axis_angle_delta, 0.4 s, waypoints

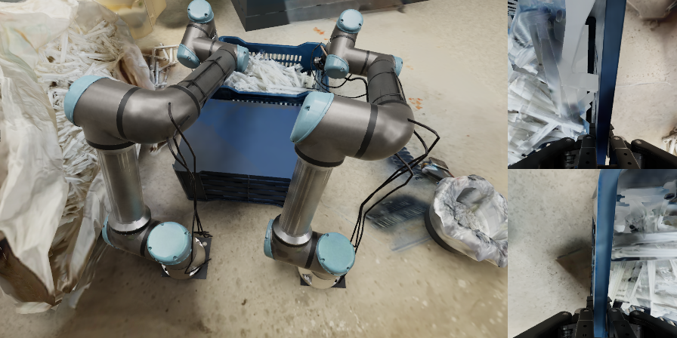R 735 -257 227, 36 -1 -93, 2 100 0, 14. L 745 204 226, 36 0 -93, 2 100 0, 14. Camera -191 6 1010, 49 1 -87, 6 -100 2

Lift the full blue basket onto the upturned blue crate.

right position: 0.0 0.0 7.4; rotation: -0.05 -1.00 0.00 0.7; gripper: 0.0
left position: 0.0 0.0 7.5; rotation: -0.29 -0.95 0.06 0.8; gripper: 0.0
